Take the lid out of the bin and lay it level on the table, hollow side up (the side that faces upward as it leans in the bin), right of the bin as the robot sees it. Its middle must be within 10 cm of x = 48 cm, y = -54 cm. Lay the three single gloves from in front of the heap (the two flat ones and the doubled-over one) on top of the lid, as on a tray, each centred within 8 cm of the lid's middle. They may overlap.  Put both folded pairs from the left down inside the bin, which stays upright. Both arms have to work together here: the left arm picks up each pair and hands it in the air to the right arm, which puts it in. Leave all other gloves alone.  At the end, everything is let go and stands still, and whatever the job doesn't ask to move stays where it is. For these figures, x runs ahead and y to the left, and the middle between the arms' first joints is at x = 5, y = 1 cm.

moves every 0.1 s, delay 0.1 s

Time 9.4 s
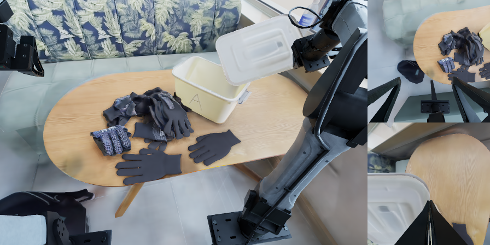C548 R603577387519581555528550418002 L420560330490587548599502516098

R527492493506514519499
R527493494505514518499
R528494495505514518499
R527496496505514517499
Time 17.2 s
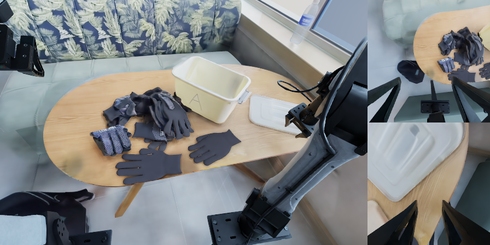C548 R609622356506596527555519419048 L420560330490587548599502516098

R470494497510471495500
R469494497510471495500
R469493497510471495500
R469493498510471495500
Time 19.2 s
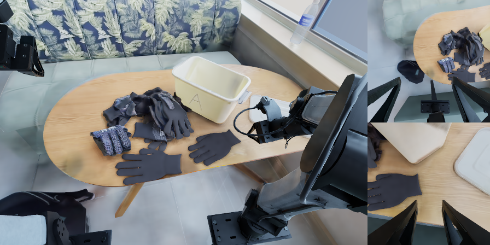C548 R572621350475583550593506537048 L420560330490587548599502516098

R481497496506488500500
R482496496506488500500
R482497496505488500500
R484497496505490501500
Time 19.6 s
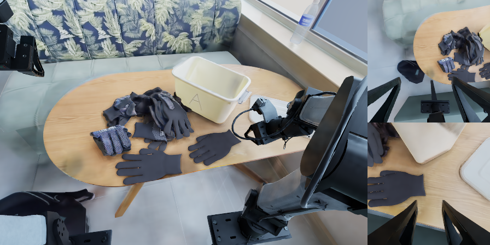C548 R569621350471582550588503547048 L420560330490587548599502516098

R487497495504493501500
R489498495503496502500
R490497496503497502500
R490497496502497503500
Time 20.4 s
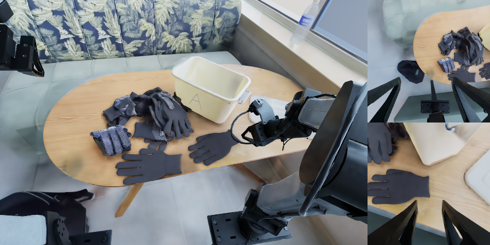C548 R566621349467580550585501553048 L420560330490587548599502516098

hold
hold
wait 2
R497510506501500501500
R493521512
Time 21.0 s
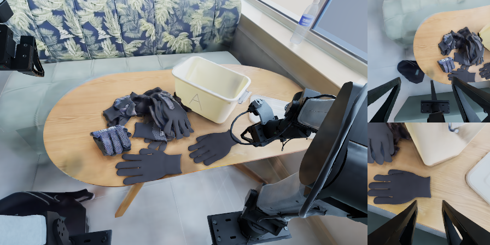C548 R566621349467579551584501554048 L420560330490587548599502516098

R493520508
R493524504496502504500
R496522507498503503500
R495524507498502503500
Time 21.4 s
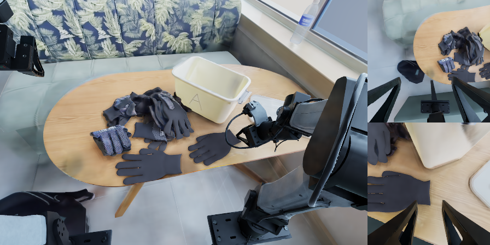C548 R563626353466577554583498556048 L420560330490587548599502516098

R496518503497502503500
R497516502497503503500
R498514503497503502500
R498516501496503502500
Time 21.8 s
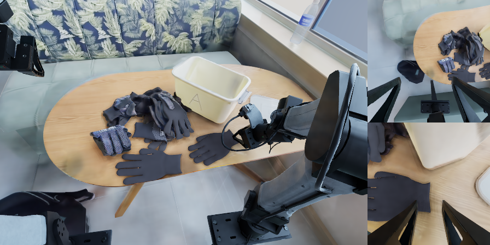C548 R562630355465576554583498556048 L420560330490587548599502516098

R499515501496502502500
R500515501497503501500
R500515502497503501500
R499515501497503501500
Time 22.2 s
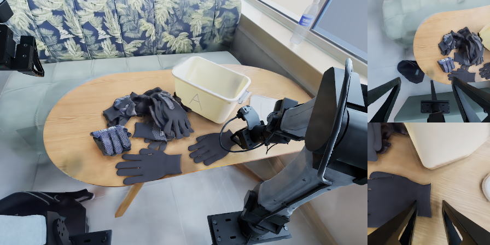C548 R561633356464576554583499556048 L420560330490587548599502516098

R500513500496503501500
R501512498495503501500
R502511496495502500500
R502511496495502500460
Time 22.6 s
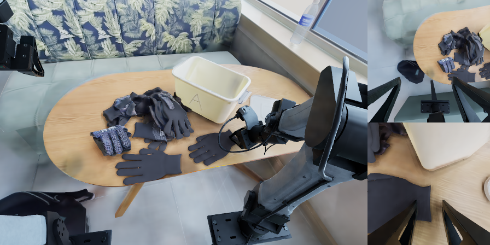C548 R561634357464575555583499555048 L420560330490587548599502516098

R502511497495502500460
R503511497495503499478
R503511495495503500500
R503510495496502499500
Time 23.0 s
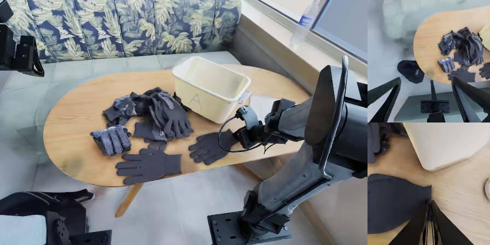C548 R560634358463575555583500555009 L420560330490587548599502516098

R502509495496502499500
R502509495496502499500
R502509495496502499500
R502509495496502499500
R502509495496502499500
R502509495496502499500
R502509495496502499500
R502509495496502499500
R502509495496502499500
R509498488496502499500
R516487481496502499500
R523476480
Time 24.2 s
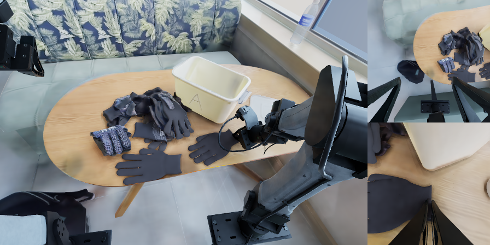C548 R560634356463576553584503555009 L420560330490587548599502516098

R529466488503500496500
R532456502508498495500
R534449512511497494500
R533448519512496495500
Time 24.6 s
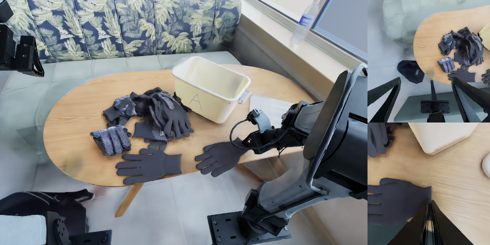C548 R567629346463581546585511551009 L420560330490587548599502516098

R532450522511496495500
R531452526510497496500
R530456527508497497500
R530459527507498498500
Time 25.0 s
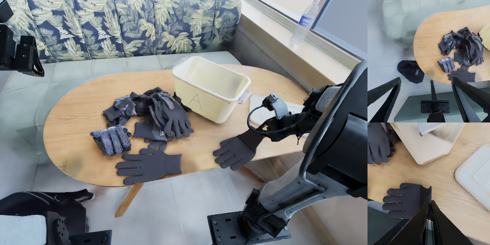C548 R576616351464580548585507553008 L420560330490587548599502516098

R530459526507498498500
R530459526507499498500
R530459526507499498500
R529460528507499498500
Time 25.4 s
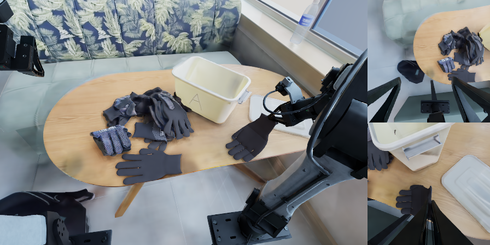C548 R584605358463580548584506554008 L420560330490587548599502516098

R529461530506499498500
R526465532506504498500
R524468534506509498500
R518473533504517499500
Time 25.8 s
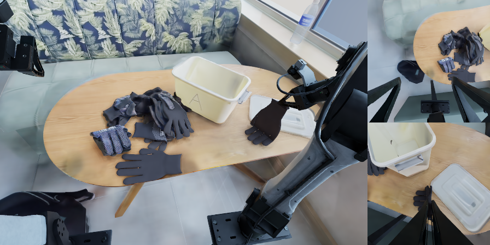C548 R592596366465579550585504553008 L420560330490587548599502516098

R517477534503523500500
R512482534501527501500
R511484534500530502500
R511486532500532502500
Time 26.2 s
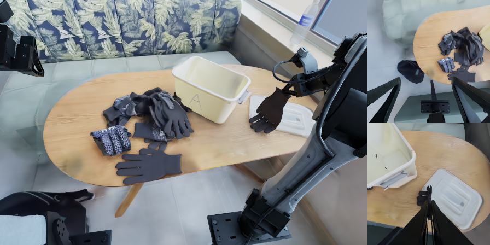C548 R595592377477578558593501536008 L420560330490587548599502516098

R513488530500533502500
R517491526500533501500
R520493523500533501500
R530497520501525500500
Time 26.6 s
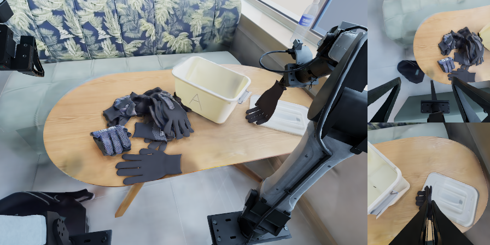C548 R596592386493579561600501509008 L420560330490587548599502516098

R540500519502516500500
R546504512502509499500
R549506505503506498500
R549505501504503497500
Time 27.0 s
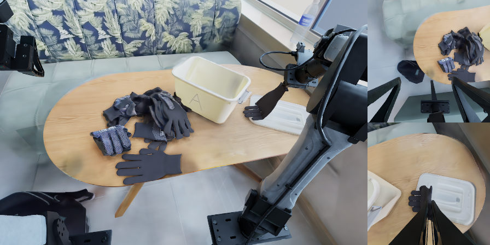C548 R605597390501581559600503493008 L420560330490587548599502516098

R545504502505500497500
R543505503505498497500
R541507503505498497500
R540509503505498497500
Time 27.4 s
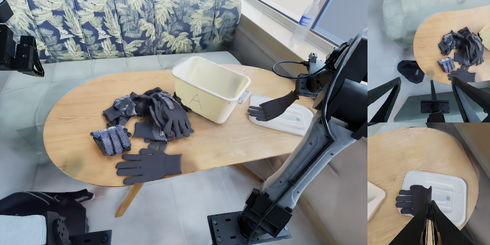C548 R619605388504581559599503490008 L420560330490587548599502516098

R540510503505498497500
R539512503505497497500
R538514502505497497500
R536517502505497497500
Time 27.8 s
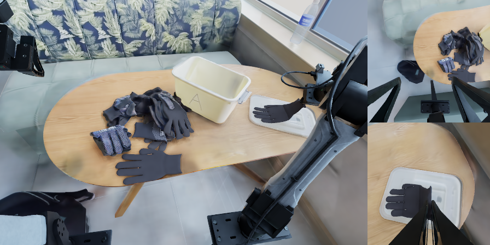C548 R629613387503581559599503490008 L420560330490587548599502516098

R535518503505498497500
R530518503505498497500
R526515503505498497500
R522511503504498498500
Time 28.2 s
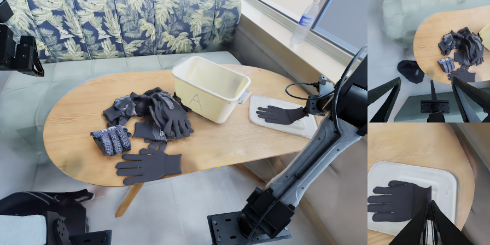C548 R638624386503580559599503490008 L420560330490587548599502516098

R517503504504498498500
R516501505505498497500
R515498506505499497500
R514500504504499497500
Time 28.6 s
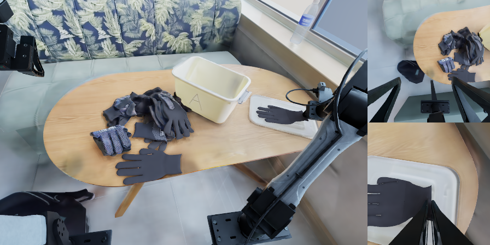C548 R640629386503580560600503491008 L420560330490587548599502516098

R514502503504499498500
R514501503504499498500
R513501502504500498500
R513500503504500498500
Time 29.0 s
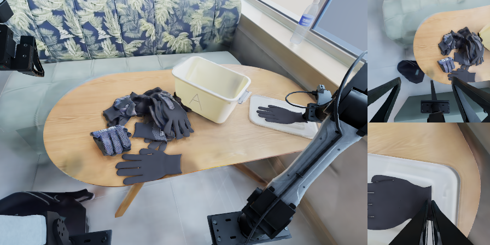C548 R642632386503580560600503492008 L420560330490587548599502516098

R512501502503500498500
R510501501
R510498501
R510496501503499498500
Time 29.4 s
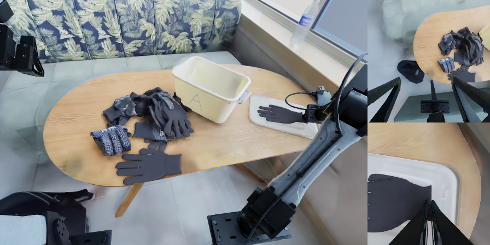C548 R642634387503579561600503492008 L420560330490587548599502516098

R510497501503500498500
R510496501
R509497500
R507497500
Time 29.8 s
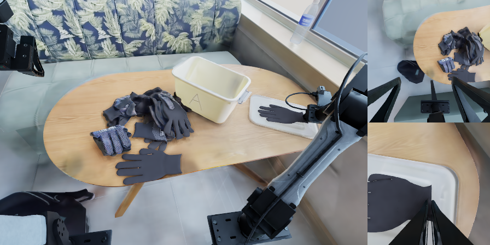C548 R643633387504579561600502492008 L420560330490587548599502516098

R505497501
R504497502
R503497502
R502497502
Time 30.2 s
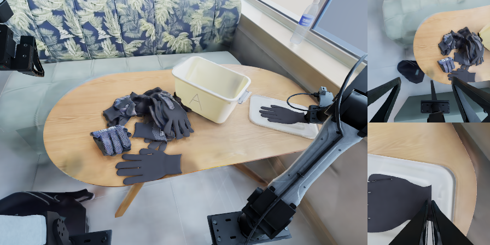C548 R644633387504578562600502492008 L420560330490587548599502516098

R501497501
R501498501
R500498501
R500498501
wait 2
R500499500500500500513
R500499500500500500513
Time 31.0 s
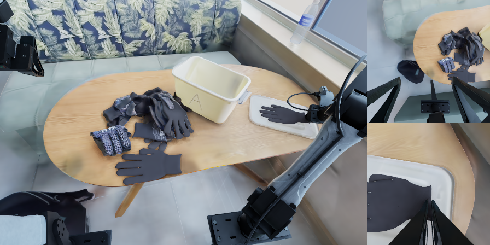C548 R645633387504578563600501492010 L420560330490587548599502516098

R500499500500500500509
hold
hold
hold
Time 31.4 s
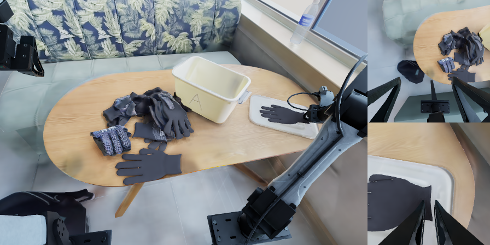C548 R645633387504578563600501492021 L420560330490587548599502516098

R496486498
R492472496
R483464492500499500528
R477456490502499498528
R468462486502499497514
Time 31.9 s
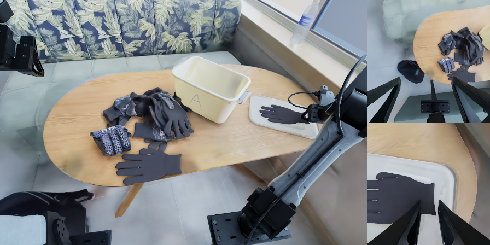C548 R643630385503579561600503492041 L420560330490587548599502516098

R459477481499499499500
R454491480
R454497480497499500500
R456497478
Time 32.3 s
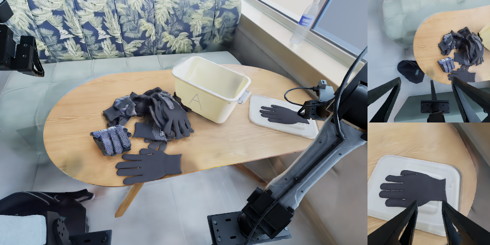C548 R631623379502578562600502494048 L420560330490587548599502516098

R458495478498500499500
R458495478
R458496478497501499500
R457498477497501499500
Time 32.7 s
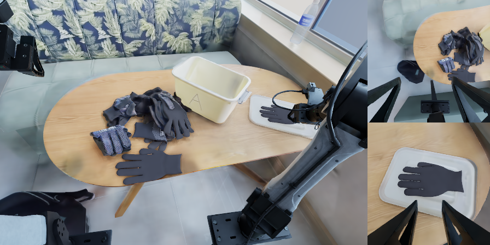C548 R618622373501579561600502496048 L420560330490587548599502516098

R458498477497501499500
R459499476497501499500
R460500476497501499500
R459501476497502499500
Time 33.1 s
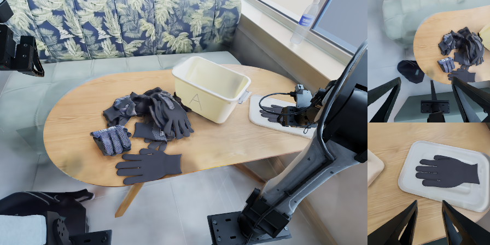C548 R605621367500580560600502499048 L420560330490587548599502516098

R460502476497502500500
R460502476497502500500
R461503475497502500500
R460504474496502499500
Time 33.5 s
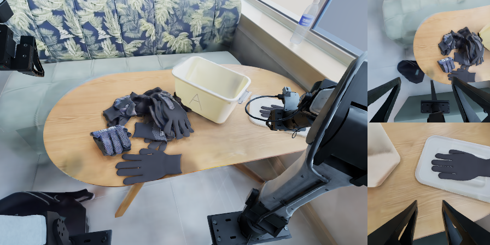C548 R592620361499581559600501501048 L420560330490587548599502516098

R461505473496503500500
R461506472496503500500
R462507471495503500500
R463508472495503500500
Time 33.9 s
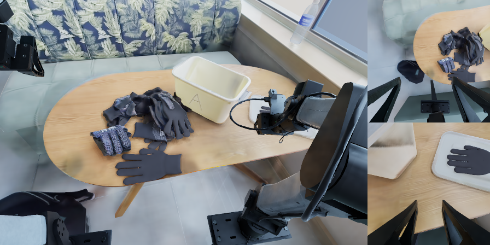C548 R578619355497581558600501503048 L420560330490587548599502516098

R465508472496504499500
R465508472496505499500
R466509472496505499500
R468509472496506499500
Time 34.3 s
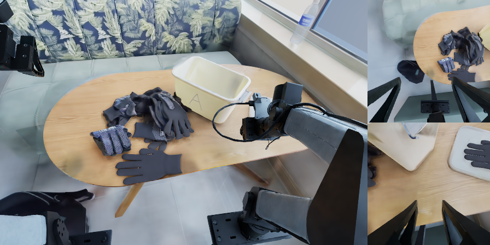C548 R564618349495582557600501507048 L420560330490587548599502516098

R470510472495506499500
R471509473496507499500
R472509474496507498500
R474510474497508498500
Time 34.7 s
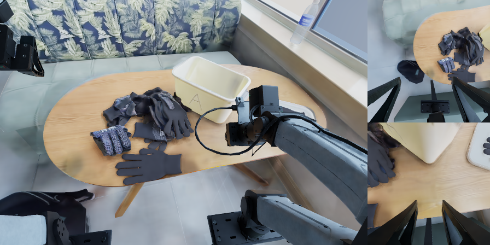C548 R549618342492584554599502511048 L420560330490587548599502516098

R476510475497509498500
R477509475498510497500
R477508476499510497500
R478506479500510497500
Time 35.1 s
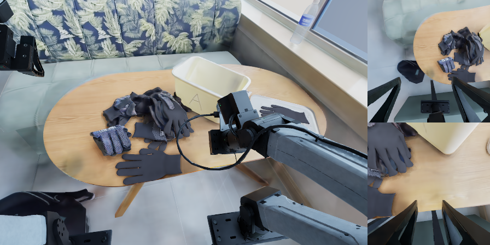C548 R536619334491586550599502514048 L420560330490587548599502516098

R478504482501511498500
R476500485502511498500
R473495488503510500500
R475494490504510500500
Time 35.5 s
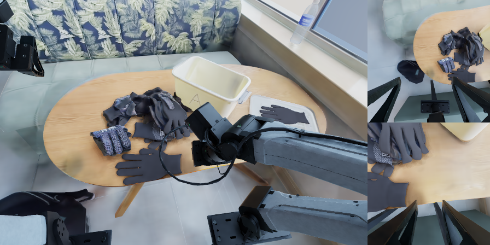C548 R524622326494589546599499515048 L420560330490587548599502516098

R479495492505509500500
R484496495505509500500
R493496499505508500500
R495496500505507500500
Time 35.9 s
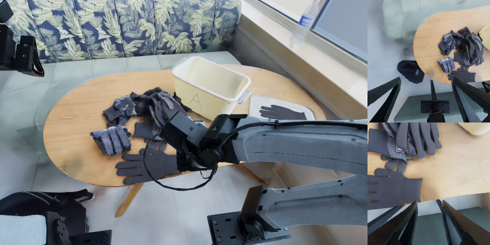C548 R515622322495589546599499512048 L420560330490587548599502516098

R494495499505505500500
R493496499504504499500
R495496500504503499500
R497496500504503499500
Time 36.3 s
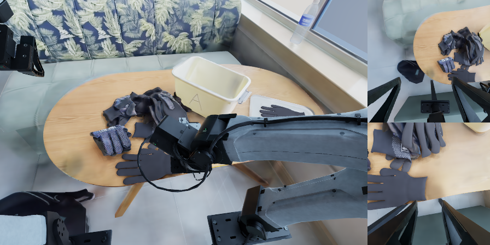C548 R512622320495589546600500510048 L420560330490587548599502516098

R497496500505503499500
R497497500505503499500
R497497501505503498500
R500496502504503498500
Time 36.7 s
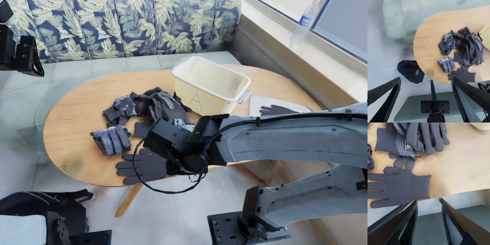C548 R509622319495589546600500510048 L420560330490587548599502516098

R502496504505502499500
R504496504505502499500
R504496504505502499500
R504496504505502499500
R504496504505502499500
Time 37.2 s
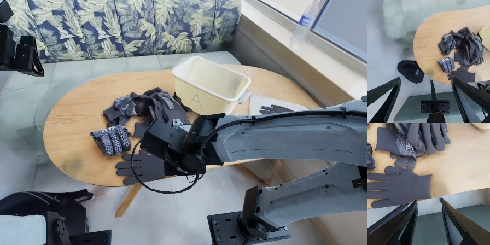C548 R509621318496589546600500509048 L420560330490587548599502516098

R504497503504501499500
R503498502503501499500
R503499501
R502499500
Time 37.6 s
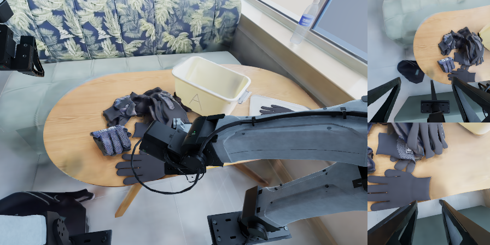C548 R509621319497587549600499508048 L420560330490587548599502516098

hold
hold
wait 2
R499512503
R498522506
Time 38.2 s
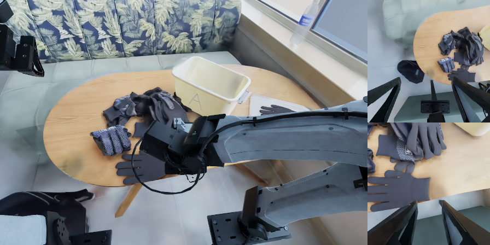C548 R509620320497587550600499507048 L420560330490587548599502516098

R502522504
R507527503497499495500
R505526505498499496500
R505527504497499496500
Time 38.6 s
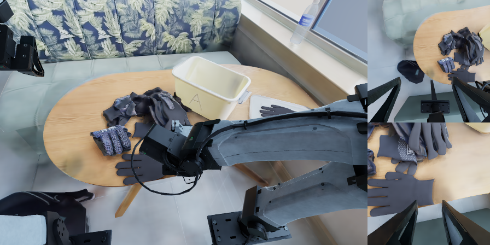C548 R507625322495586551600502507048 L420560330490587548599502516098

R507521501497499495500
R506519501497499496500
R505518501497499497500
R506519501497499497500
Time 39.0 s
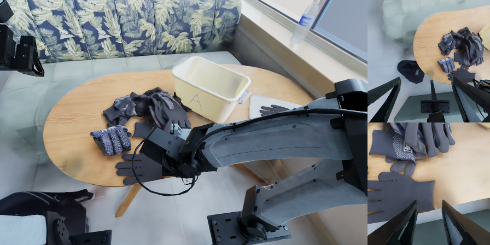C548 R507629323495586551600501507048 L420560330490587548599502516098

R506519500497498496500
R506519500497498497500
R506519500496498496500
R507517499496499496500
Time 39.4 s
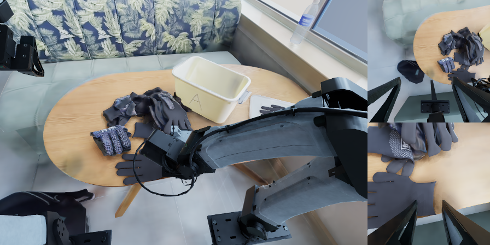C548 R507632324495585552600501507048 L420560330490587548599502516098

R506514498496499497500
R505511497497499498500
R505510497497499498460
R505510498497499498460
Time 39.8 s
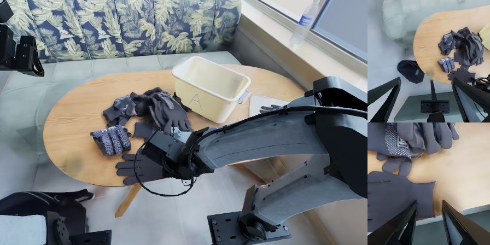C548 R507634324496586551600500507038 L420560330490587548599502516098

R505510498497499498479
R505509497497499497500
R505508496497499497500
R505507496497499498500
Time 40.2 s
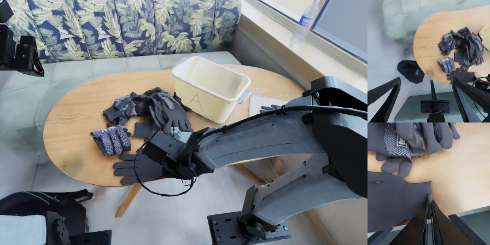C548 R507635325496586551600501507008 L420560330490587548599502516098

R504506496497499498500
R505506496497499498500
R504506496498500498500
R504506497
